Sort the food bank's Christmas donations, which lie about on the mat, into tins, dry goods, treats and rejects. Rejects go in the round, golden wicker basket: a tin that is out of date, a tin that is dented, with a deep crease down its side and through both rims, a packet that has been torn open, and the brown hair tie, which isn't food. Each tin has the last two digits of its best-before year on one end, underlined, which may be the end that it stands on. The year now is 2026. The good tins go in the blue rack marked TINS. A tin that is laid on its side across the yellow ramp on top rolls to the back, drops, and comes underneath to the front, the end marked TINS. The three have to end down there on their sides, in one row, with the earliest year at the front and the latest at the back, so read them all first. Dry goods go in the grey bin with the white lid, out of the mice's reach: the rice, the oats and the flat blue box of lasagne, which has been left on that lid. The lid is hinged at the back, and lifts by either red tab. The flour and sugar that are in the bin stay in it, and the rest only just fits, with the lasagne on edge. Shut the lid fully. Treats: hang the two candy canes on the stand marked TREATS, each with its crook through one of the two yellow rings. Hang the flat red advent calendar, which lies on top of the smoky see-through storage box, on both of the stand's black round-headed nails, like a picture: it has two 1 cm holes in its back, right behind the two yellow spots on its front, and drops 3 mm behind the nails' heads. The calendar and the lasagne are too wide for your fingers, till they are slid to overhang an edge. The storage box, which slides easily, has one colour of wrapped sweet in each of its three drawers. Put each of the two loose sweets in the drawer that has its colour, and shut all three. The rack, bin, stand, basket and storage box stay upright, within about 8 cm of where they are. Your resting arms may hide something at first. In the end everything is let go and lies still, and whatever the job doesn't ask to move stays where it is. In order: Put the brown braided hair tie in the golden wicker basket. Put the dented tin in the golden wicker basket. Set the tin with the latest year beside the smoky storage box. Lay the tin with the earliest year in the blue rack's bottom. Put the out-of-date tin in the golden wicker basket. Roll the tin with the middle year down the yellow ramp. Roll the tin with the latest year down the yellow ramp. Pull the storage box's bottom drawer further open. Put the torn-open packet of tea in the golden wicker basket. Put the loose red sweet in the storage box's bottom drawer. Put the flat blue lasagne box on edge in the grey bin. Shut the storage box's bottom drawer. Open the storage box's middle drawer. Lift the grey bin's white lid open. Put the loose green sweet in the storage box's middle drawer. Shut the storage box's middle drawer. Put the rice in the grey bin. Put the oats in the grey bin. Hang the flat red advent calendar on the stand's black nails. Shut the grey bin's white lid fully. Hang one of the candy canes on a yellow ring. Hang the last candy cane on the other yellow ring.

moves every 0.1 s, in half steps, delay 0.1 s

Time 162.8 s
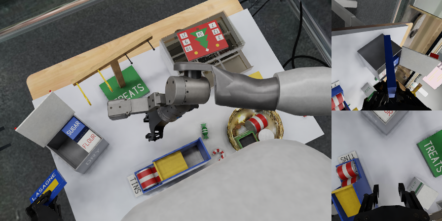C575 R490718296465593492490505599038e592645297 L429711253493563577439436547012e486645147

R538516499494538492500
R541516508499536491500
R541516510499536491500
R539516503494536492500e519514470
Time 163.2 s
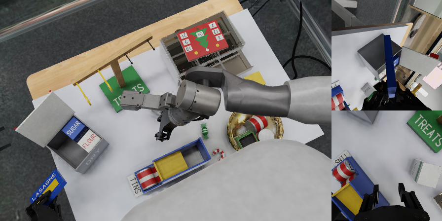C575 R498721297469595498518508598038e597647292 L429711253493563577439436547012e486645147

R540516506495536490500e517518463
R539516508497538491500
R535516500496538493500
R534516498494538494500e518510470
